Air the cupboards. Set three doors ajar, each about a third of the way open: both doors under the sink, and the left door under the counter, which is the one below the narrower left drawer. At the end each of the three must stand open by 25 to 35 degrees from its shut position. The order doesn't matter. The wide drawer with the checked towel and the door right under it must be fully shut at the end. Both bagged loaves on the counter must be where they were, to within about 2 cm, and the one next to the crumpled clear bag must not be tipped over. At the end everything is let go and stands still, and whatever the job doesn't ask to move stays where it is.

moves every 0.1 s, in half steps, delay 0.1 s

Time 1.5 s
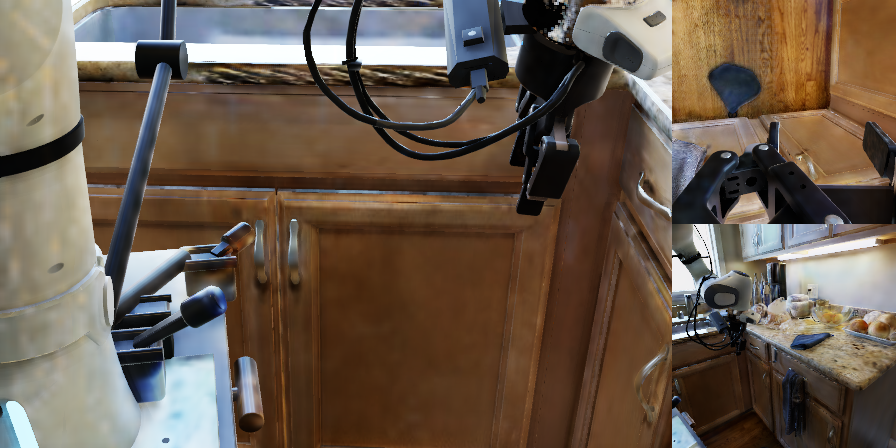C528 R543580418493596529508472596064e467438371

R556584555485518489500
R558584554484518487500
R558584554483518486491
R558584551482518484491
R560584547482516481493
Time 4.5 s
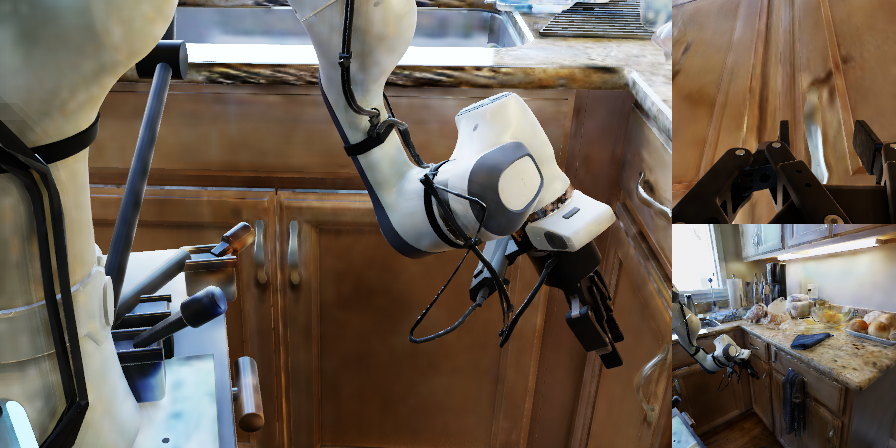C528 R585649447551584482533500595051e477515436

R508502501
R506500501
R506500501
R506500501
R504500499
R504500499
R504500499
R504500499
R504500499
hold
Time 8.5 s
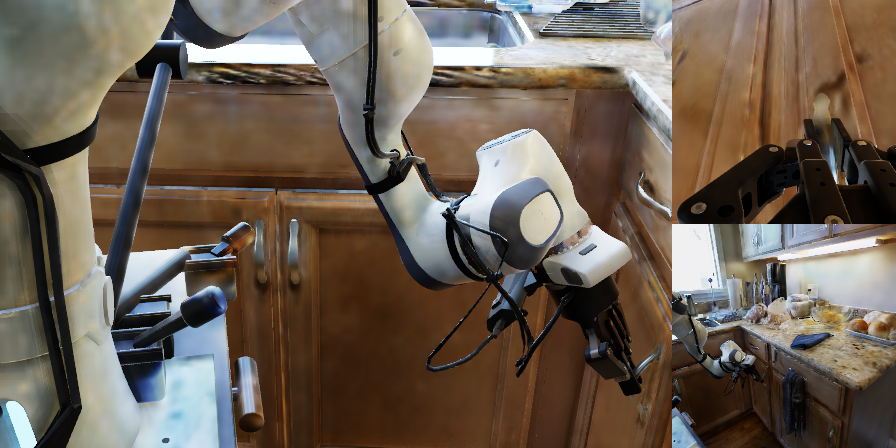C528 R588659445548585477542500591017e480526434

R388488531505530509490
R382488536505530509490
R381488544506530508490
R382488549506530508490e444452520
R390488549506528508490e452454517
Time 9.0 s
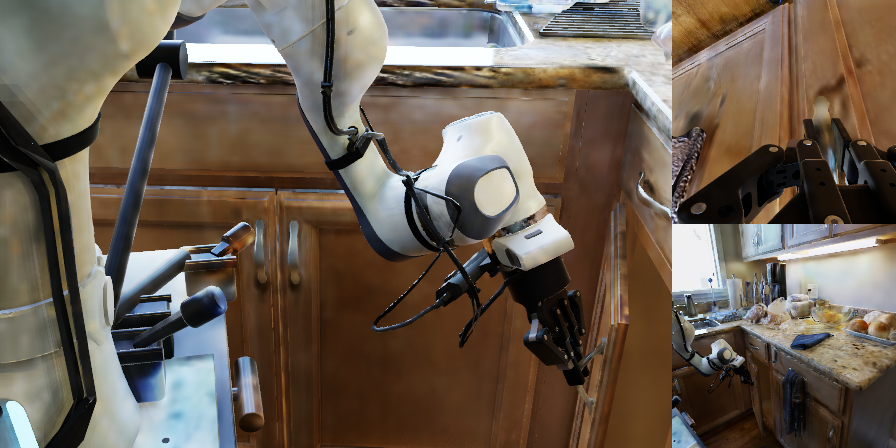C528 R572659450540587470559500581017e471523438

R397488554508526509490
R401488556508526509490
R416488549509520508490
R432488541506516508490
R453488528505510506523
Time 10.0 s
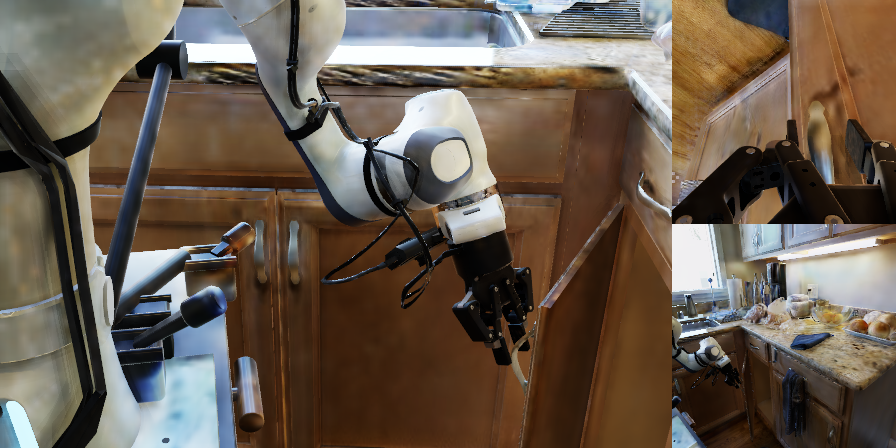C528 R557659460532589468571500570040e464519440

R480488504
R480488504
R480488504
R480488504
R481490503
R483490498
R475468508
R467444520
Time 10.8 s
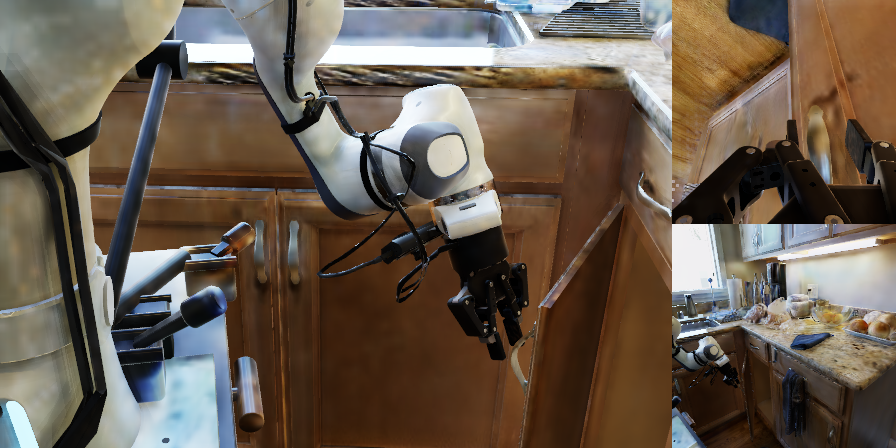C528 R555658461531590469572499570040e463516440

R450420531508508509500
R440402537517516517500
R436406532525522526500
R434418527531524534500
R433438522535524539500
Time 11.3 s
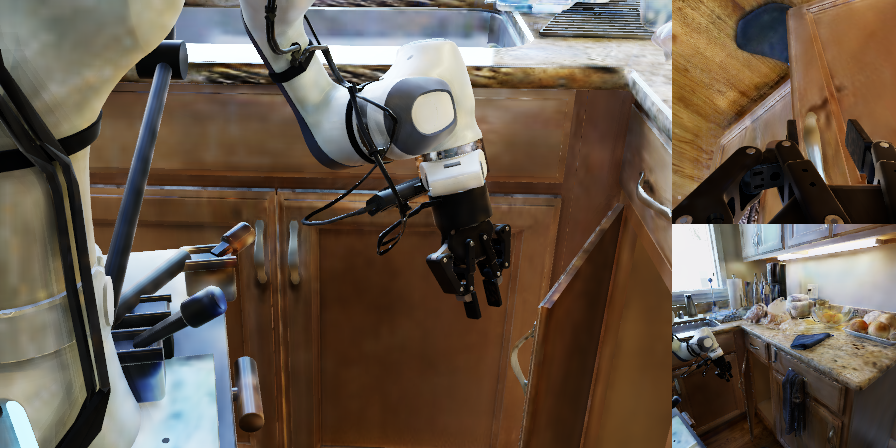C528 R545645470521595476578498562040e462503439

R434452521536524540500
R435462522536522540500
R436470527536520537500
R433476529536520537500
R432482531538520536500
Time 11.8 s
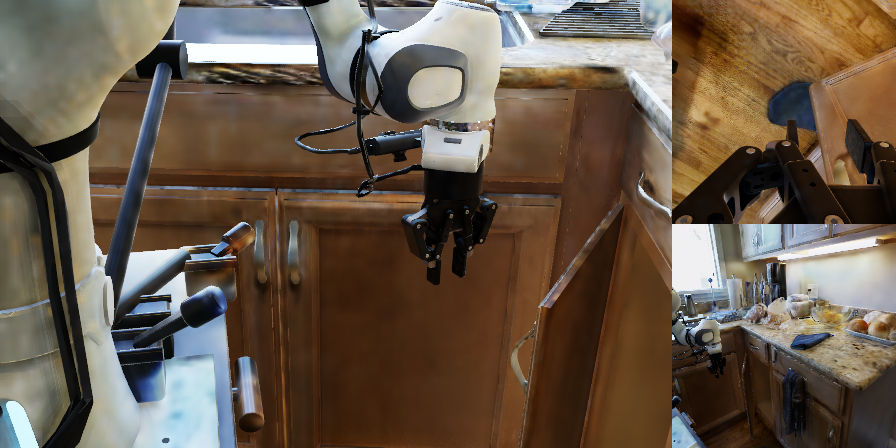C528 R532638478494600499587506549040e472488432

R432490531537518535500
R433496529538518533500
R433504529540516529500
R433510529541516528500
R435518528543516524500
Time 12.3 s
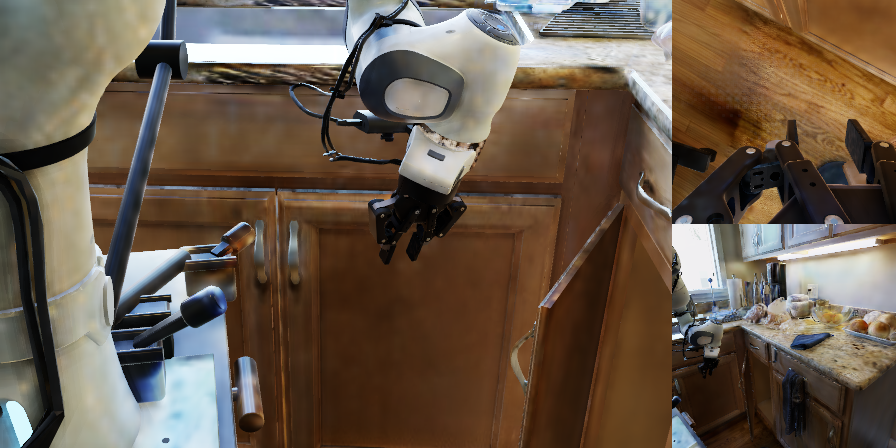C528 R516636487472592526590515542040e484483425

R436524527542518522500
R462526511529514513500
R462536511528512508500
R456548516530514509500
R464548509524512506500e557554478
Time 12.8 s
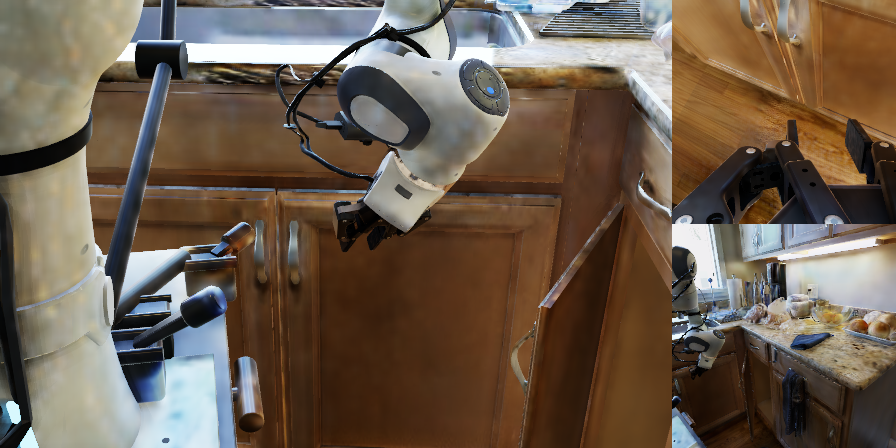C528 R504636494464579549591517539040e493484419

R460558508526512507500e563568476
R458562512532514507500
R471556509525512505500
R463562512531512506500
R455564521536514506500
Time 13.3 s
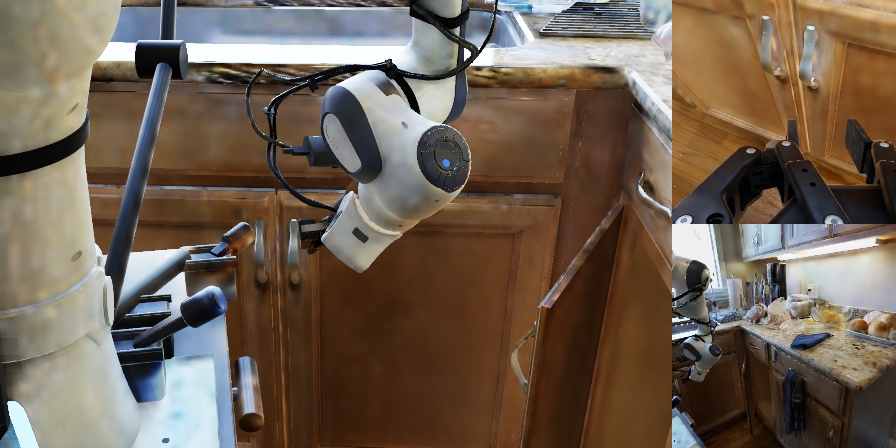C528 R492640499463564567592514537040e502493415

R468558518529514504500
R462566516532514504500
R457570520538516502500
R451572525544518503500
R450576521541518502500
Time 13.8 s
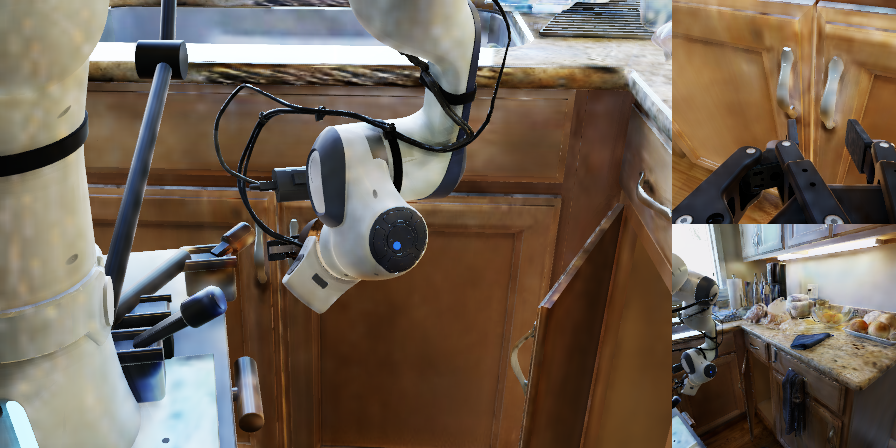C528 R481643506466543584594508534040e507505414

R460576515533518502500
R473570515524516501500
R482562515518514500500
R489556515513512500500
R491552510510510500500
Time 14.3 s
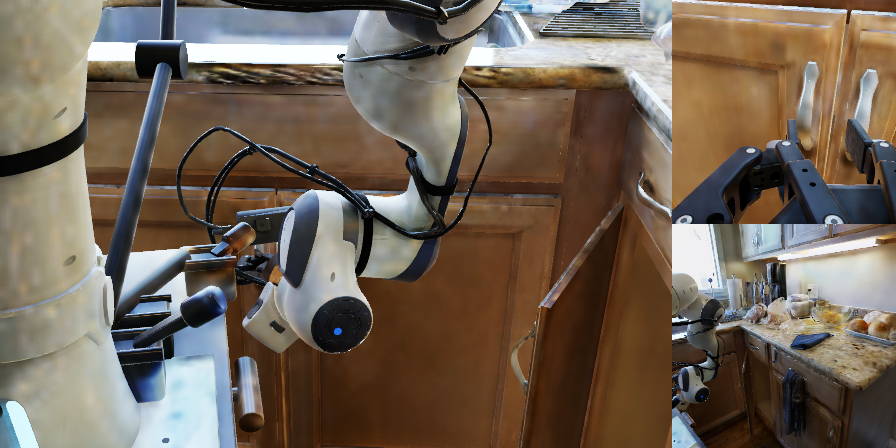C528 R473648511472525593596503528040e509521413

R491550505507508499500
R492552499504508499500e482552513
R490552498503506500500e479548515
R486554496503506500500
R484556493
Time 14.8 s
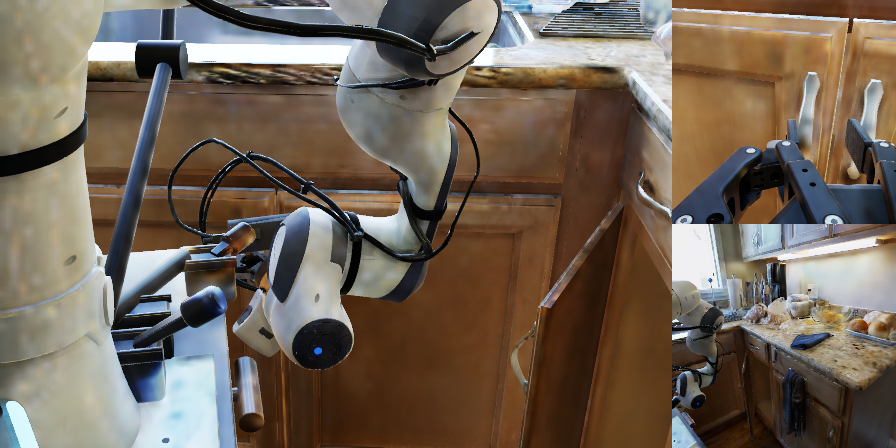C528 R472648514475518595597501525040e508526413

R489556486
R493554482
R498552478
R501550479
R497544481
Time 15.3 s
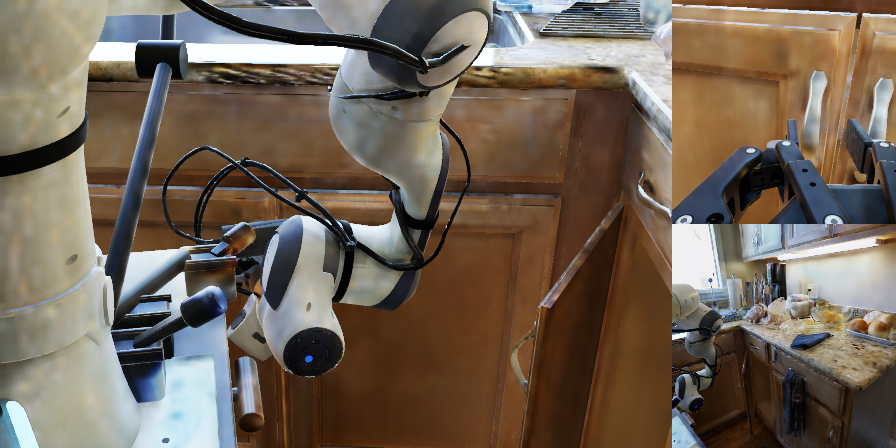C528 R471652515476518596597500524040e507529414

R495530488
R496518493
R498514494
R498512494
R498512494
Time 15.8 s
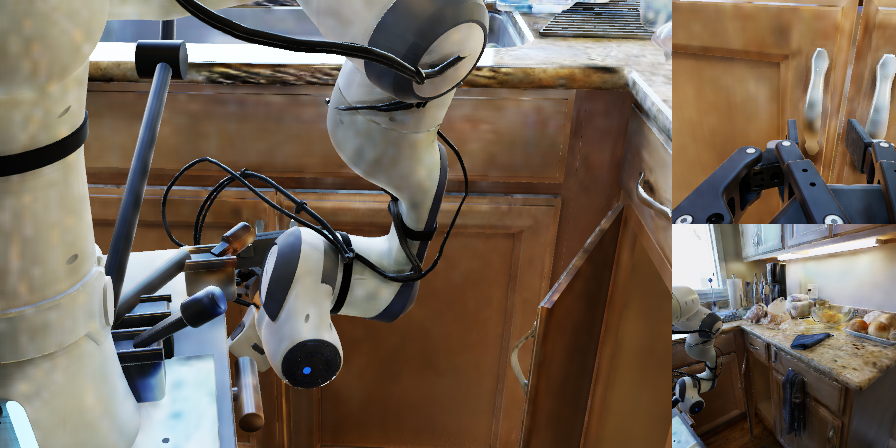C528 R471654514477518596597500523040e506531414

R498512494
R496512493
R496512495
R496508495
R497506497
R500504497
R500504497
R500504497
R500504497
R500504497
R499504498
R499504498
hold
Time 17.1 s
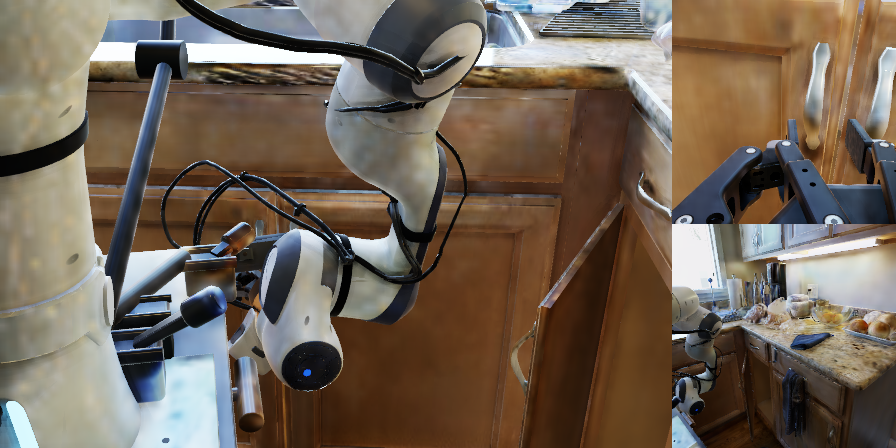C528 R470655513477519595597500524040e506531415

hold
hold
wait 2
R493504526
R485508551
R480512566
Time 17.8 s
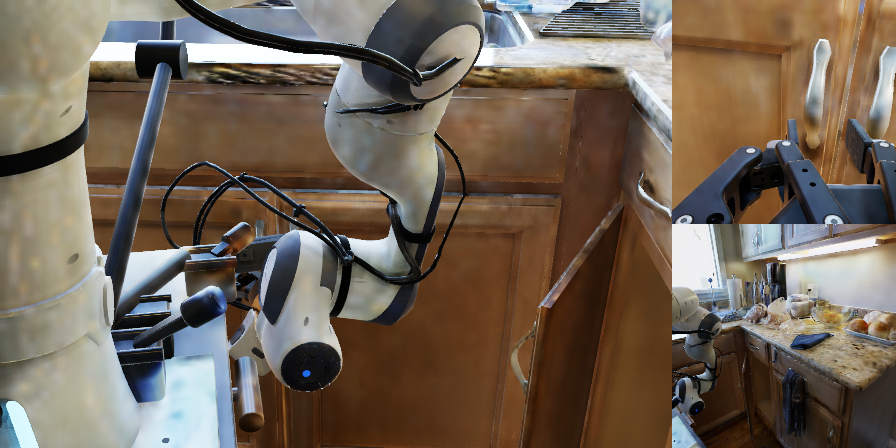C528 R470656515477519596597500523040e504532416

R476514574
R480516558e454520536
R490516542e460512530
R498516523496500501460
R502512509497500500460
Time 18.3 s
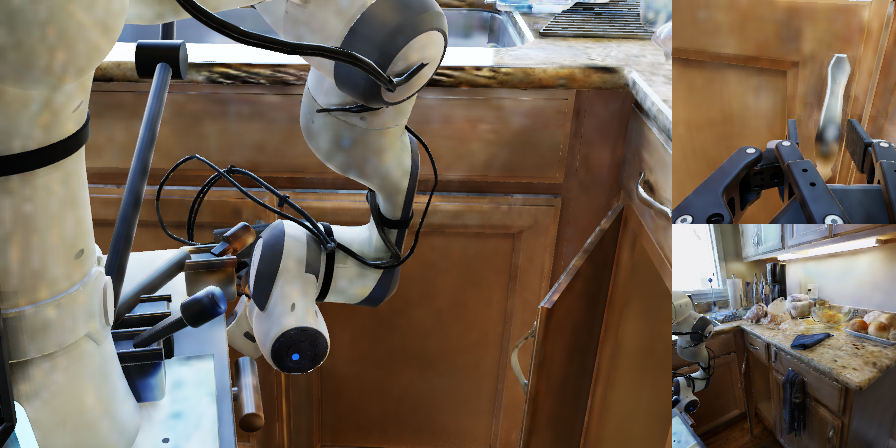C528 R466657525476518596597500524038e498535421

R508510501498500501463
R510508497497500503472
R503508495497500503482
R501508494497500503483
R501508494497500503483
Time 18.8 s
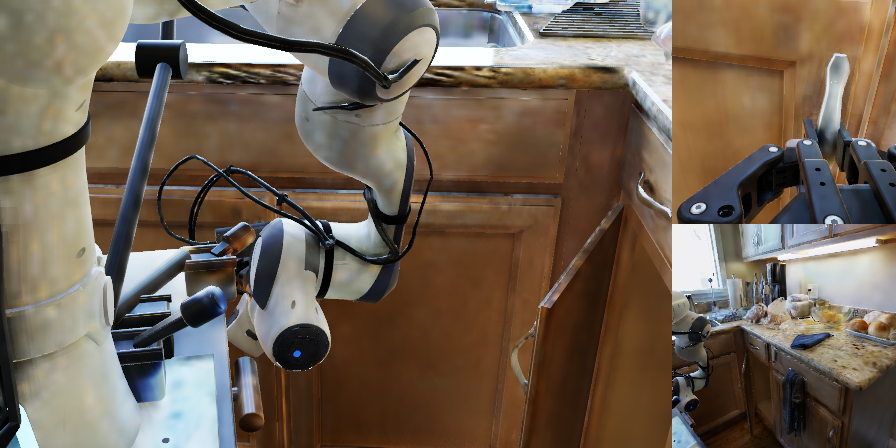C528 R467657526477518596597499524017e497535422

R501508494497500503483
R501508494
R501508494
R501508494
R501508494
R499508480498494501490
R496508464498490501490
R490508435500480500490
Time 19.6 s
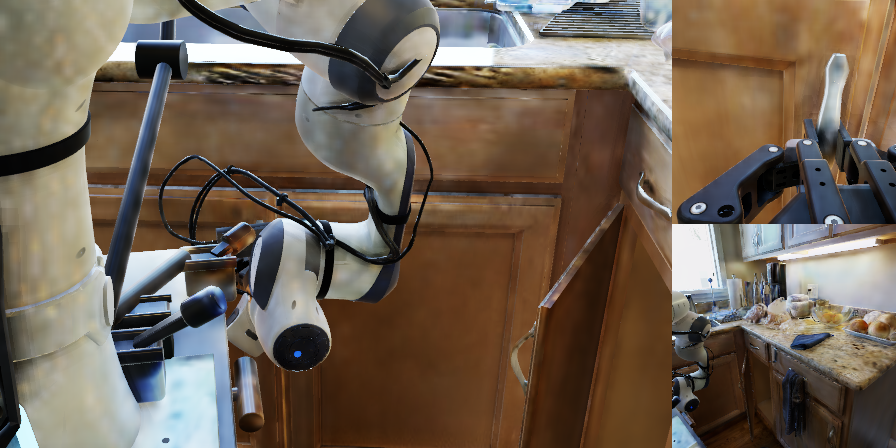C528 R467657526476517595597501524017e497535422

R484508409499472498490
R483506405499472498490e513472497
R477506394496470495490e511466501
R475506391496466495490
R472504385495464494490
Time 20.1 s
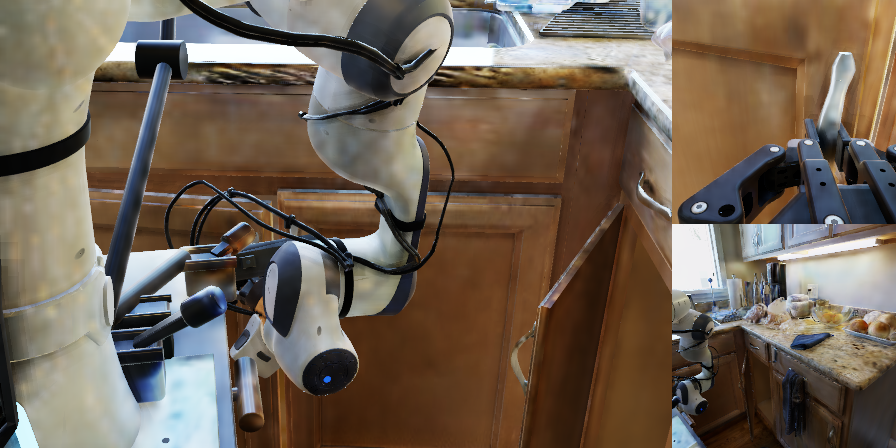C528 R464657512461514591592502539016e499534420

R478504411495472494490
R476504411493472495490
R473502408495470497490
R466502396495464497490
R474502418495472497490
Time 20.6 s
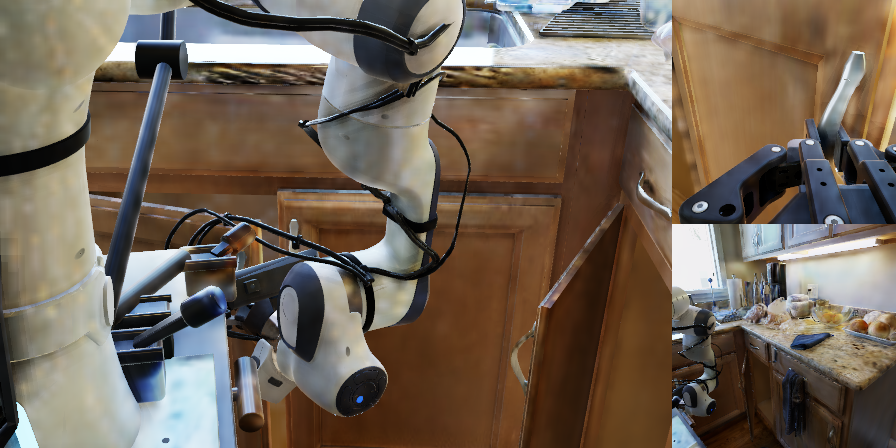C528 R458658497445513582583501556014e501532420

R471500418496472495490
R468500415496470495490
R466500412496468495490
R464498413496468495490
R463498414496470495490
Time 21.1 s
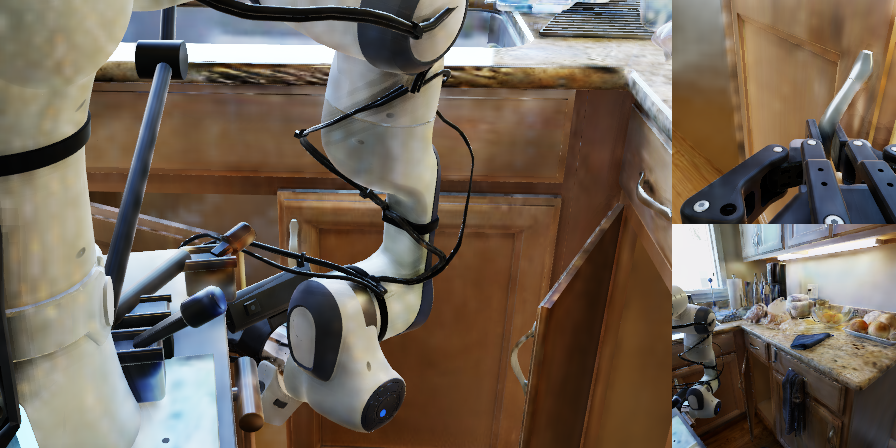C528 R452658484432513572573501569012e500531420

R470498429496474495490
R477496441498480494490
R488496458498486494514
R496496470498490494514
R498496476499494496514
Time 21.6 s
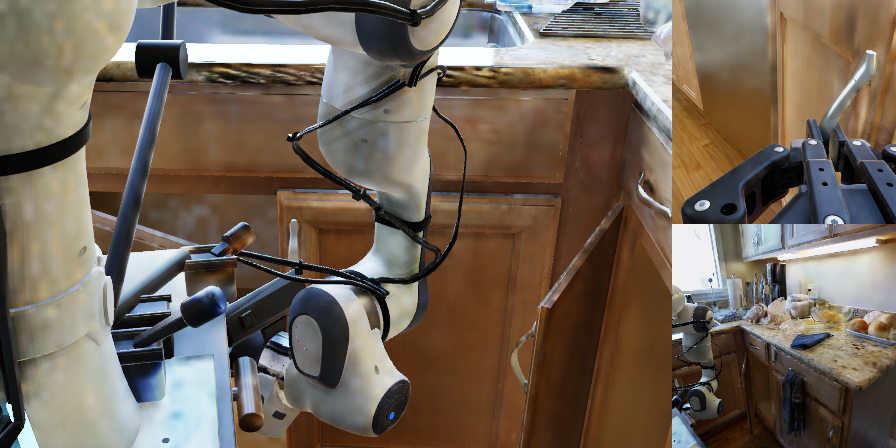C528 R448659476425515564565502576020e499530421

R497490484500496497506
R492484494
R490482498
R490482498
R490482498
R490482498
R492482499
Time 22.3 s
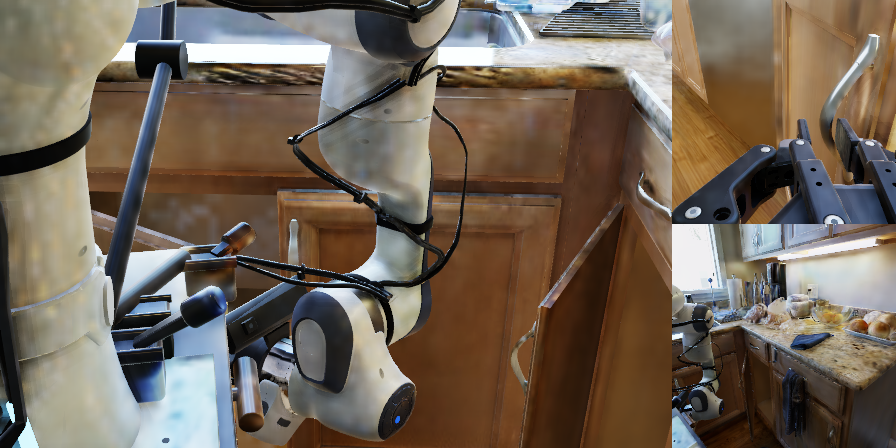C528 R448660474424516563564502576026e499530421

R496482501
R515482487
R537482472
R555484460
R565482454
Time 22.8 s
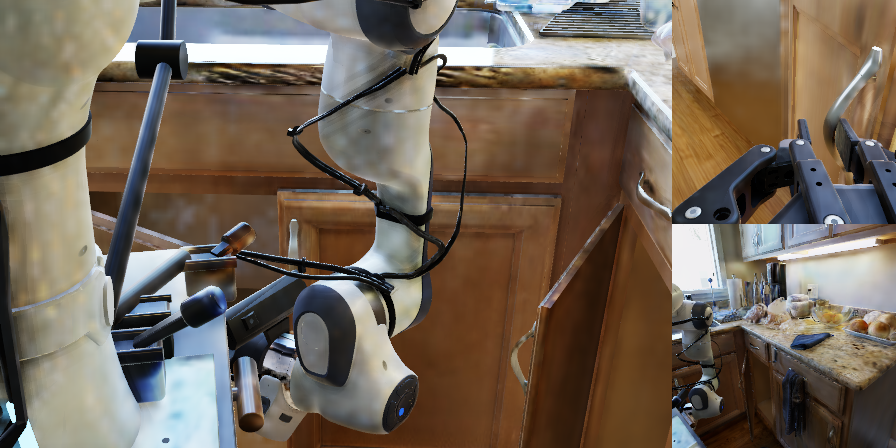C528 R449658472423517561562502578026e500528421

R580486478500514500506
R590490506497524500506
R590492527496530501505
R588494547491534502506
R584498560490536500506
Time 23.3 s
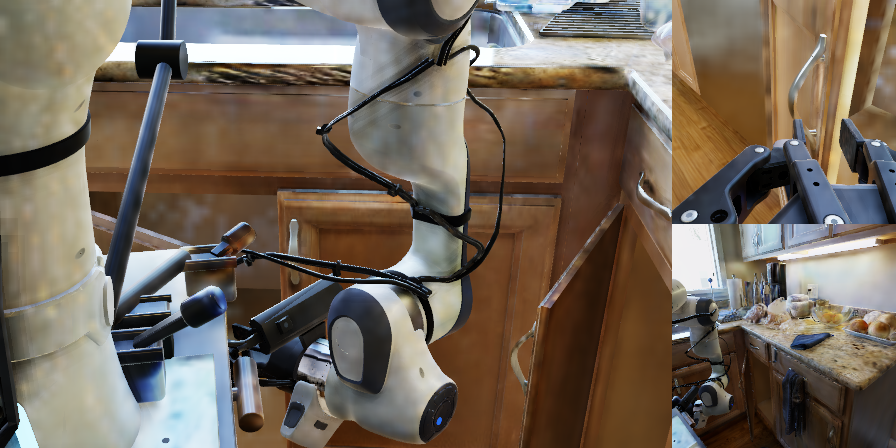C528 R464657471430519568570502571032e504524418

R582502570487536500506
R560502557490528500500
R555500563492528499506
R557500572493530498506
R565500584493534498505
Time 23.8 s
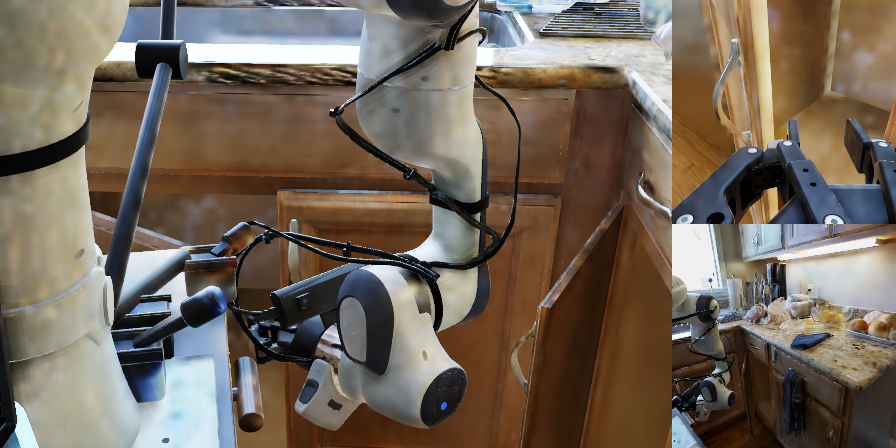C528 R474656481442524578580503559044e505521418

R554500565494528499500
R550500573494528499500
R548500580496532498500
R547500588497534497500
R540502573499528498500
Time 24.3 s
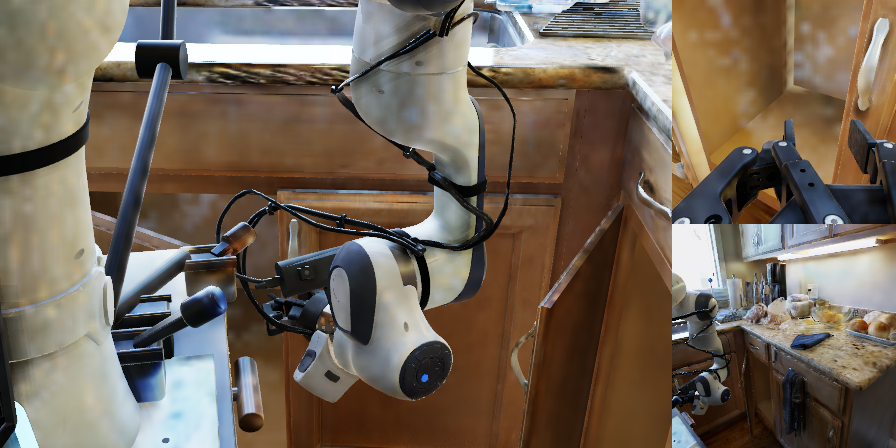C528 R481655495455527585589503546044e504519419

R531506565502526499500e505516493
R526510556502524499500
R522512552503522497500
R521514547503520497500
R523518541503520497500
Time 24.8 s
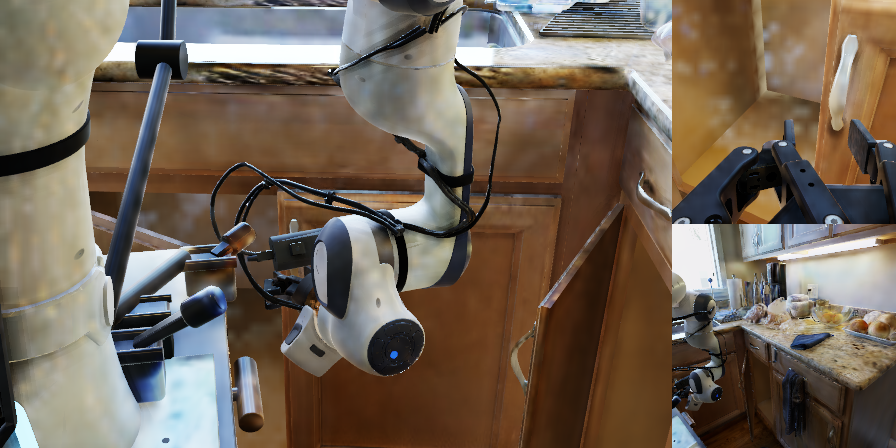C528 R481653505464527589593502537044e503519420

R524520535503518497500
R524522532503516497500
R523524531503516497500
R523524531503516497500
R520524530503516497500
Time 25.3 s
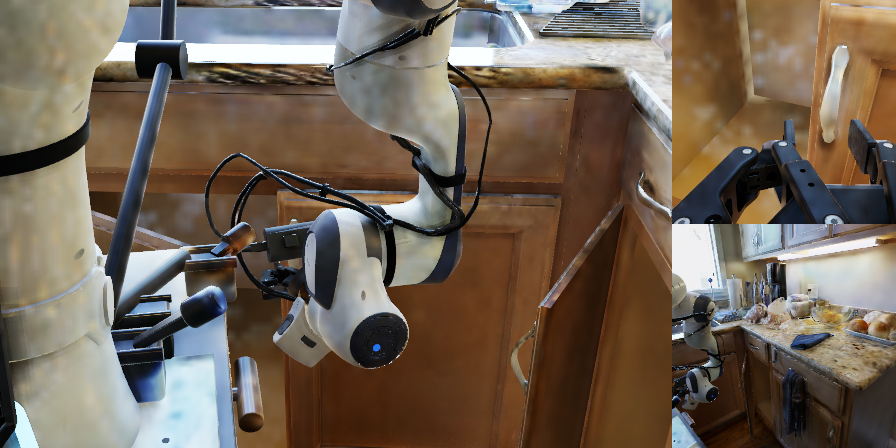C528 R482652508469527591595502532044e502520420

R520524525503512497500
R521524519502510499500
R523524515502510499500
R523522512502510499500
R522522511502510499500
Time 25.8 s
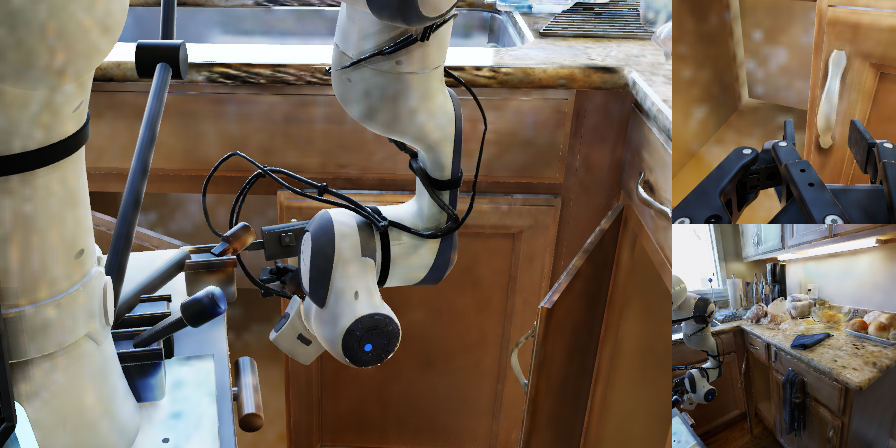C528 R482653510471526592595501530044e502521420

R522522511502510499500
R522522511502510499500
R520520512502510499500
R520520512502508499500
R518518509502508499500
R516516507500506500500
R516514507500506500500
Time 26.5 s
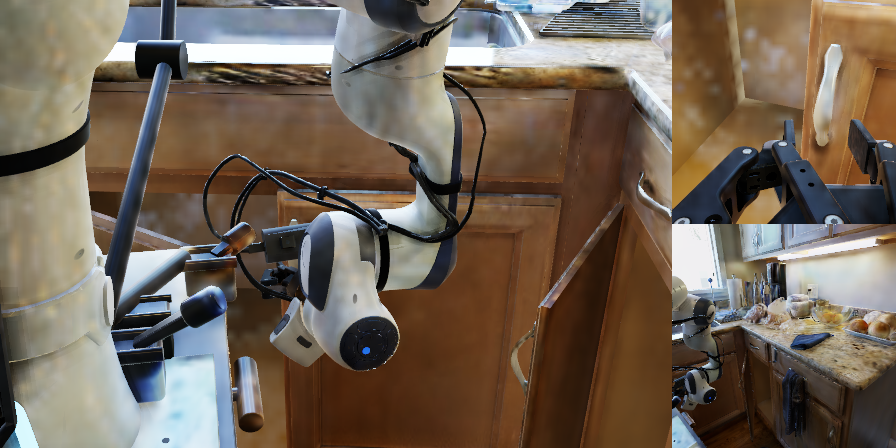C528 R482654511472526592596501529044e502522420

R515512508
R515512508
R514512507
R514512507
R514512507
R514512507
R515512506
R512512505
R510508502
R508506501
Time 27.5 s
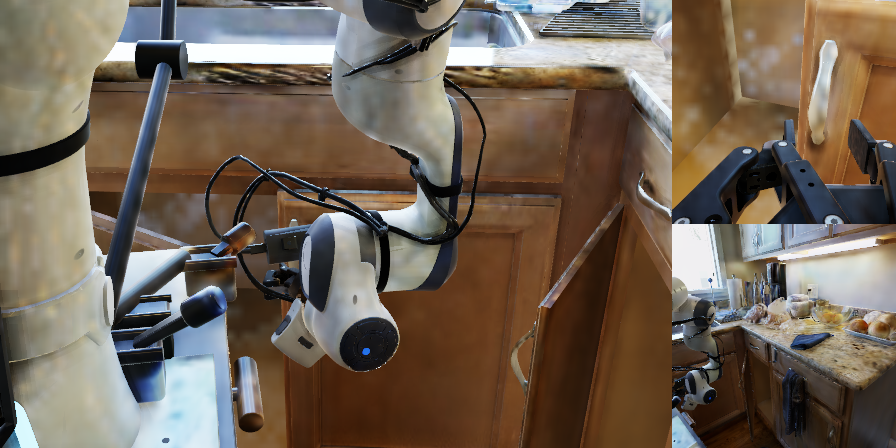C528 R483655512473526593596501528044e502523420

R507504502
R507502502
R507502502
R506502501
R506502501
R506502501
R506502501
R507502499
R506502501
R504502499
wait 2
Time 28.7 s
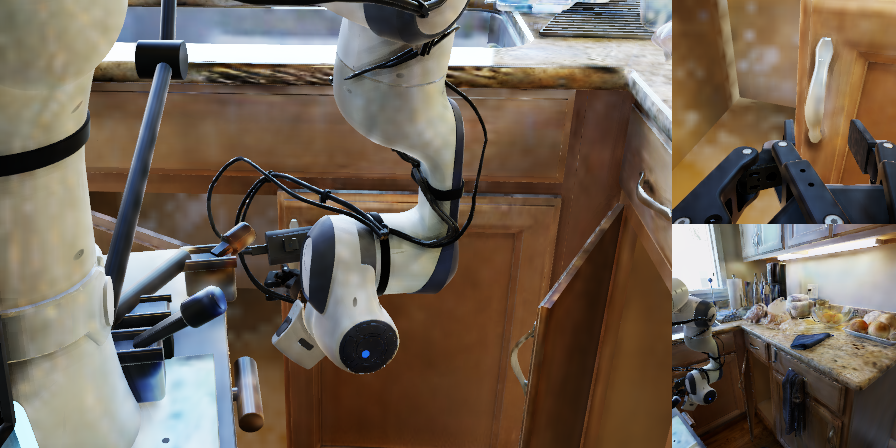C528 R484655512474526593596501527044e502524420

hold
R495508528
R486516556
R481520571
R475526573
R476524556
R484522540
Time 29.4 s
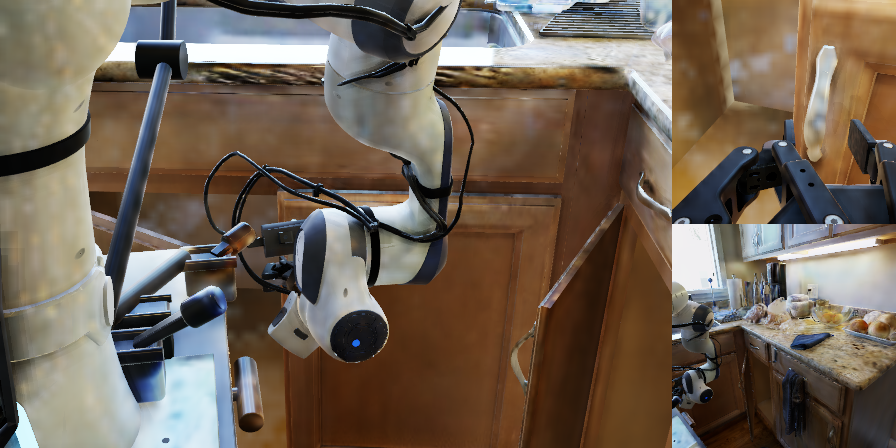C528 R482657522475525594597499526044e500528422

R492516522498498501460
R499510511498500501460
R501506507498500504460
R498504504498498504469
R495504504498498504478
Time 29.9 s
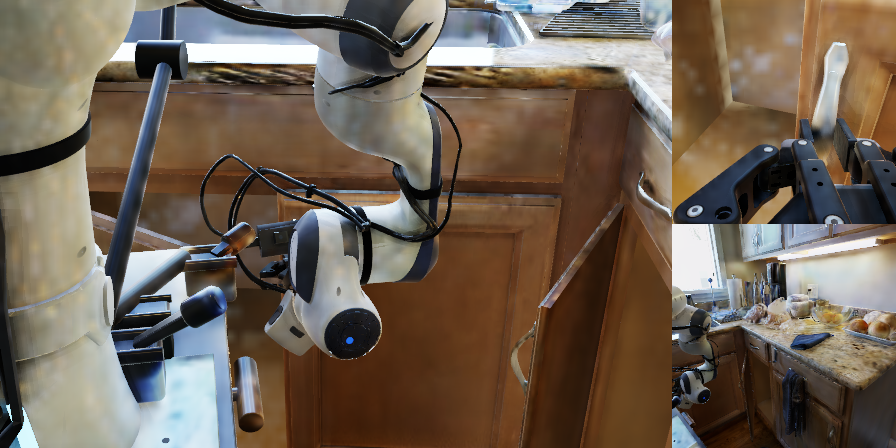C528 R481658524475525594597499526017e497531423

R504500502497498503483e489494509
R504500502497498503483e489494509
R504500502497498503483
hold
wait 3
R504500486
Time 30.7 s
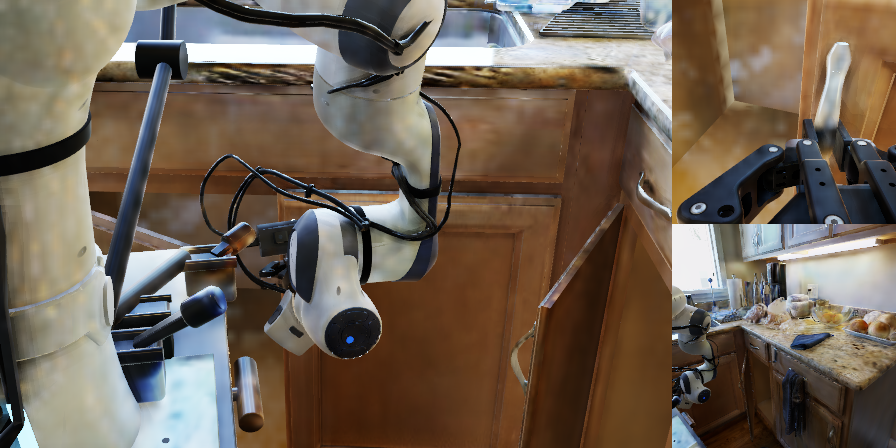C528 R481658524475526593597500526017e497530423

R506500469
R507500440
R511500410
R512500396
R517500382498498501490
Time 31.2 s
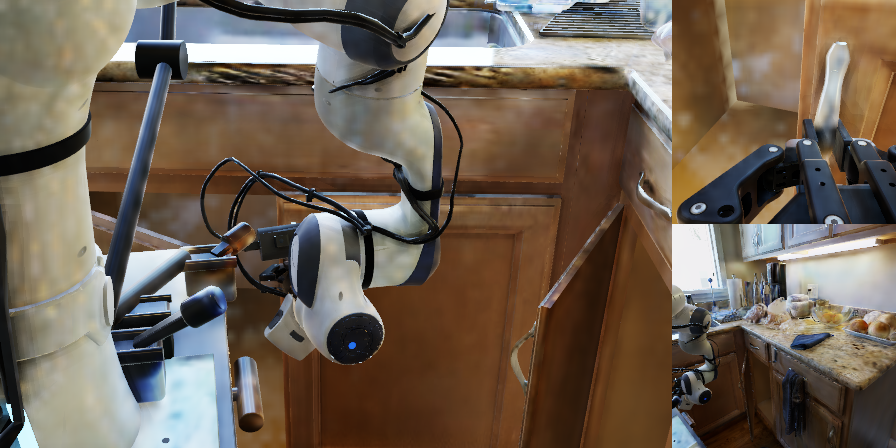C528 R481658519474525593596500527018e499529422

R523498374
R526498369499498498490
R524498391
R530498392
R534498394496500495490
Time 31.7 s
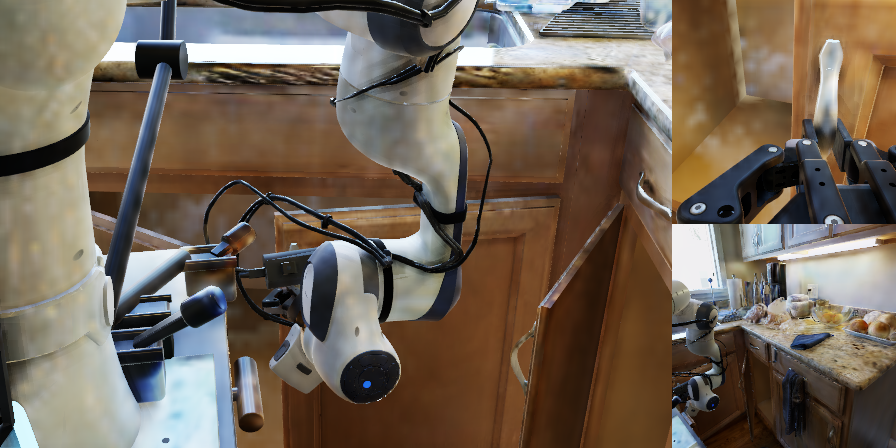C528 R483659502472524593596502528018e504526418

R539498387
R535496404
R540496401499500496490
R545496400
R548496398
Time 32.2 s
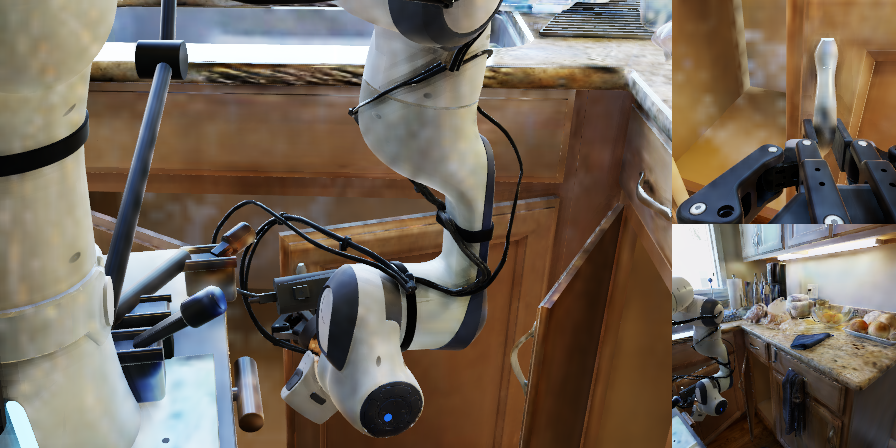C528 R488659487471525592595502530018e509523413

R551496398499500496490
R553494401
R546494420
R538494440
R525494464500502497529
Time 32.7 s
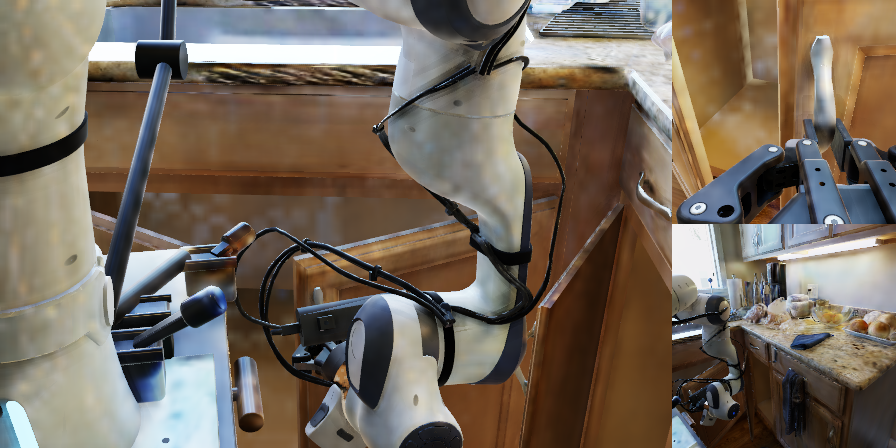C528 R495659472470526592595502531018e513522408

R516492479500500497529
R511492488500500497529
R502490493502500499520
R495488497503500500511
R492488496
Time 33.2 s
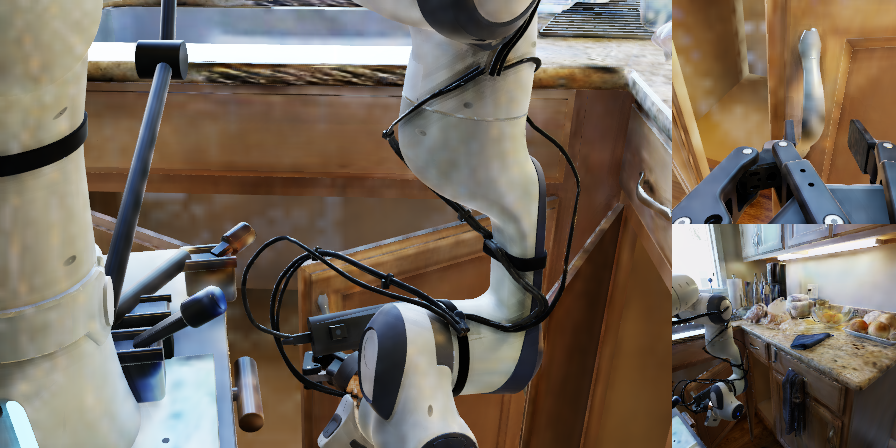C528 R498660470471527592595501530045e514522407

R492488496
R492488496
R492488496
R492488496
R492488496
R493488498
R494488499
R505482472
